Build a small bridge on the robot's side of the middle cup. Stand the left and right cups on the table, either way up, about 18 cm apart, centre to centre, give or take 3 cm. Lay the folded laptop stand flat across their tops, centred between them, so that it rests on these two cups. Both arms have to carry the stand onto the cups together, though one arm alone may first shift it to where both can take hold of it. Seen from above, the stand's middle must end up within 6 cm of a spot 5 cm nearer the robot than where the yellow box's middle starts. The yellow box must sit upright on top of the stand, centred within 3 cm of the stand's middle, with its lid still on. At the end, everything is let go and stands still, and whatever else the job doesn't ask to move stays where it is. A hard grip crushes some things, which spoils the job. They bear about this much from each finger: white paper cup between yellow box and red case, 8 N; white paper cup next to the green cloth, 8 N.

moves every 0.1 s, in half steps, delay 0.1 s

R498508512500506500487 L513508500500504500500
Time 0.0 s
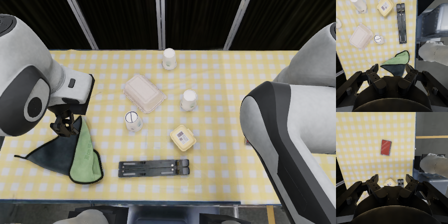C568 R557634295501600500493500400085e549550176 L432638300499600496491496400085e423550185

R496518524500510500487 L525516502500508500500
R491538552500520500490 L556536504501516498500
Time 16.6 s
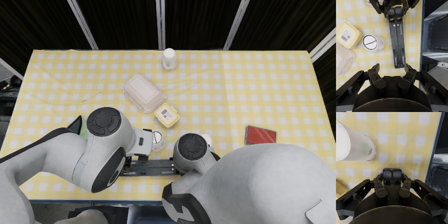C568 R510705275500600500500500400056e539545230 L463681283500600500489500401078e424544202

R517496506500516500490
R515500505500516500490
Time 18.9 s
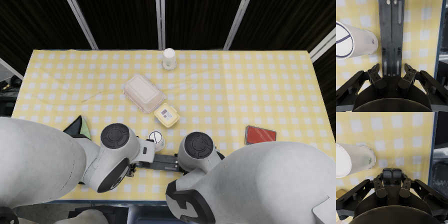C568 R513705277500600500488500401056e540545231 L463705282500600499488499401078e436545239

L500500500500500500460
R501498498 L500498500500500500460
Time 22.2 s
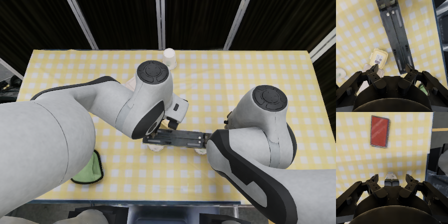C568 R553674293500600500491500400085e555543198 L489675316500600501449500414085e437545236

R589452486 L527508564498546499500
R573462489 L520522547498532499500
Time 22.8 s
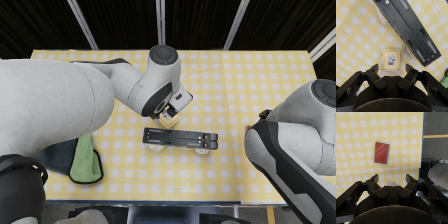C568 R570666291500600500491500400085e555546188 L493687326500600500428500430085e440550251

L503516503
L504504501
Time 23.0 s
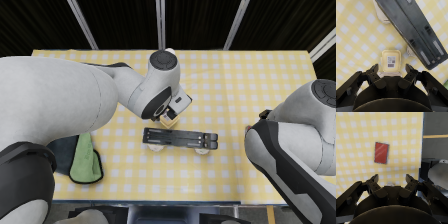C568 R570666291500600500491500400085e555546188 L493689326500600500428500430085e441551253

hold
hold
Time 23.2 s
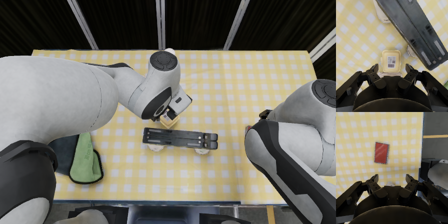C568 R570666291500600500491500400085e555546188 L493689326500600500428500430085e441551253

hold
hold
hold
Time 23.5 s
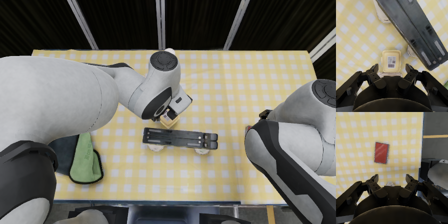C568 R569666291500600500491500400085e555546188 L493689326500600500429500430085e441551253

hold
hold
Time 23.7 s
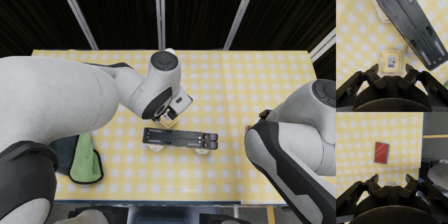C568 R569666291500600500491500400085e555546188 L493689326500600500429500430085e441551253

hold
L502510501
L501518503500502500500
L501536503
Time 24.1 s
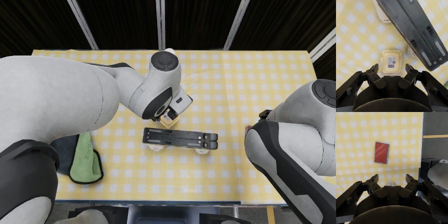C568 R569666291500600500491500400085e555546188 L494691326500600500428500430085e442552255

L501548503
L502548501
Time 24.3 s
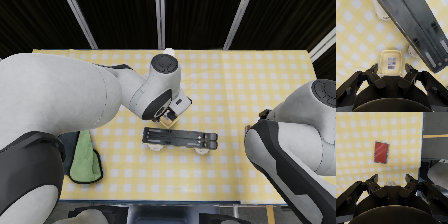C568 R569666291500600500491500400085e555546188 L493696326500600500428500431085e443554258

L503542503500502500500
L501522503
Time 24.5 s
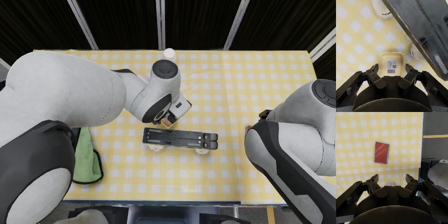C568 R569666291500600500491500400085e555546188 L494699326500600500428500431085e443555261

L501512503
hold
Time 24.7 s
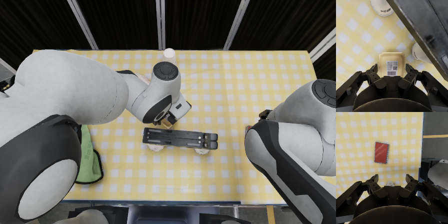C568 R569666291500600500491500400085e555546188 L494702326500600499427499431085e444557262

hold
hold
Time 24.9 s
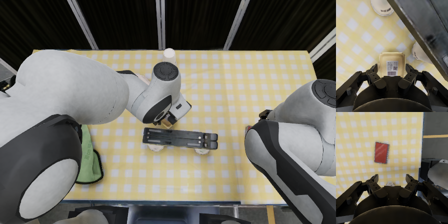C568 R569666291500600500491500400085e555546188 L494702326500600500427499431085e444557263

hold
L500500500500500500460
L500500500500500500460
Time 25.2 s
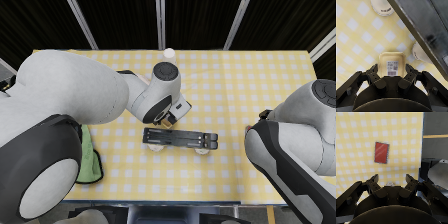C568 R569666291500600500491500400085e555546188 L494702326500600500427499431082e444557263

L500498500500500500460
L500496500500500500460
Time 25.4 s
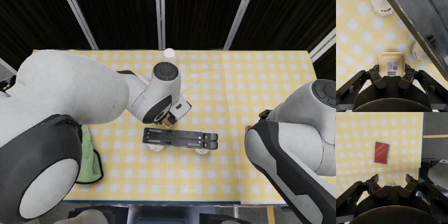C568 R569666291500600500491500400085e555546188 L494702326500600500427500431070e444557263

L500476500500500500460
L498454499500500500460
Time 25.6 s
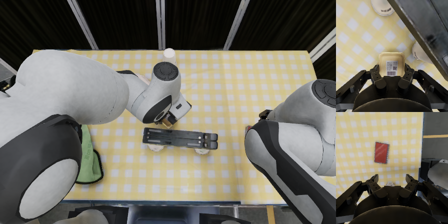C568 R569666291500600500491500400085e555546188 L494701326500600500427500431070e444556261

L499414497500500500460
L497394495
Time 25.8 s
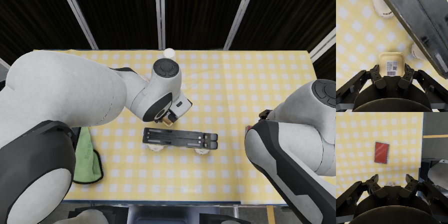C568 R569666291500600500491500400085e555546188 L494695327500600500428500431070e443554258

L497394495
L498406493
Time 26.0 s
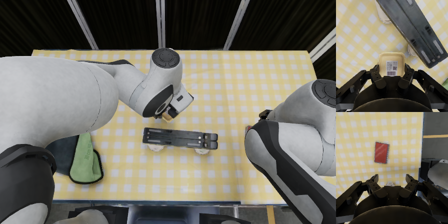C568 R569666291500600500491500400085e555546188 L494681327499600501428500431070e440549249

L506438481498488499490
L513460467498478499490
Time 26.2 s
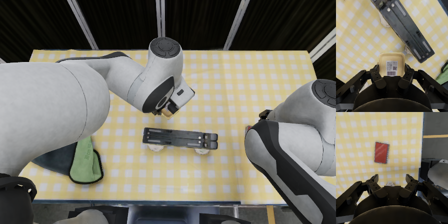C568 R569666291500600500491500400085e555546188 L494675326500600501429500430070e439547244

L528486436498460499490
L535496417498444499490
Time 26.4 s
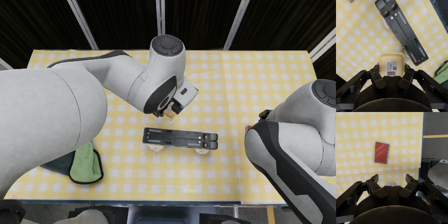C568 R569666291500600500491500400085e555546188 L496672322500600500438500422070e438546240

L538500405500438500490
L538500407502436501490
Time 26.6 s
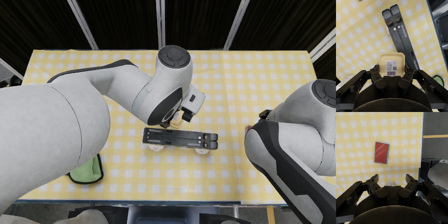C568 R569666291500600500491500400085e555546188 L501672310500600499463499407070e438544234

L529508427502450501490
L523516444500464500490
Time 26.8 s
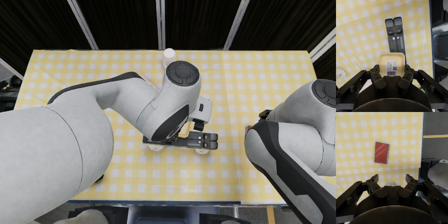C568 R569666291500600500491500400085e555546188 L505673301499600500482500402070e438544231

L509520473501478498490
L504520489500492500490
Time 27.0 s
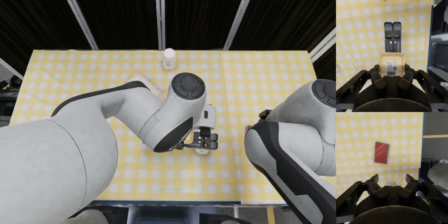C568 R569666291500600500491500400085e555546188 L506674299500600500490500400070e439544230

L501514498
L502510501
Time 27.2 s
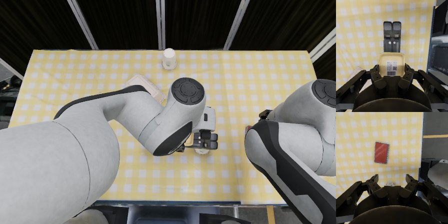C568 R569666291500600500491500400085e555546188 L506677298499600500492500400070e439544230

hold
hold
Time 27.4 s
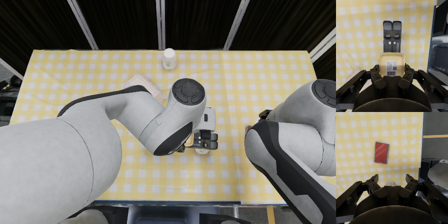C568 R569666291500600500491500400085e555546188 L506677298500600500492500400070e439544231

hold
hold
L500498500500500500515
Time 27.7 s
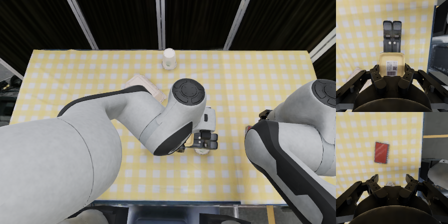C568 R569666291500600500491500400085e555546188 L506677298500600500492500400070e439544231

L499498502500500500515
L500474500500500500515
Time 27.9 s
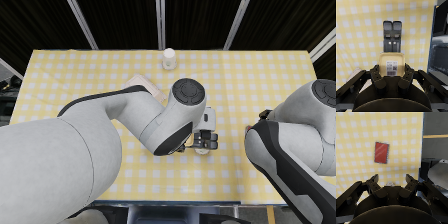C568 R569666291500600500491500400085e555546188 L506677298500600500492500400075e439544231

L500450500500500500509
L499416497
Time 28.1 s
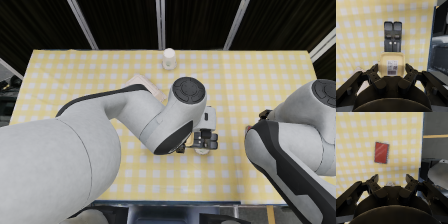C568 R569666291500600500491500400085e555546188 L506674298500600500493500400084e439544229

L497402495
L499422496
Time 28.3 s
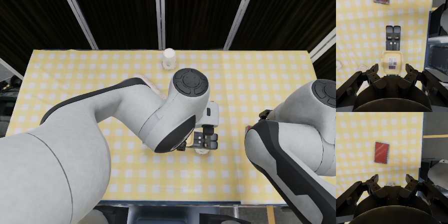C568 R569666291500600500491500400085e555546188 L506662298499600501493501400085e436543221

L499450496
L501486498
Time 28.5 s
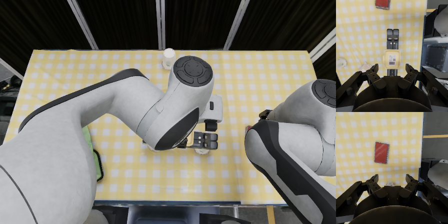C568 R569666291500600500491500400085e555546188 L506656298499600500493500400085e434543218

hold
hold
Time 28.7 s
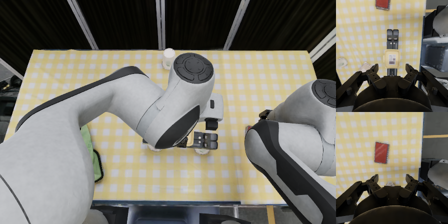C568 R569666291500600500491500400085e555546188 L506656298499600500493500400085e434543218

hold
hold
hold
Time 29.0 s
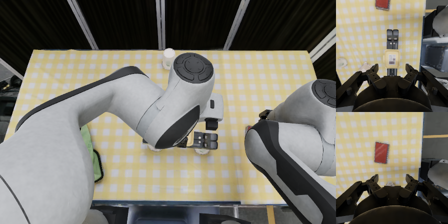C568 R569666291500600500491500400085e555546188 L506656298500600500492500400085e434543218

hold
hold
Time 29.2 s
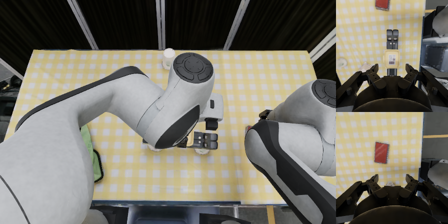C568 R569666291500600500491500400085e555546188 L506656298500600500492500400085e434543218

hold
hold
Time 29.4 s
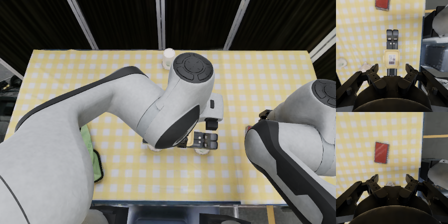C568 R569666291500600500491500400085e555546188 L506656298500600500492500400085e434543218

hold
hold
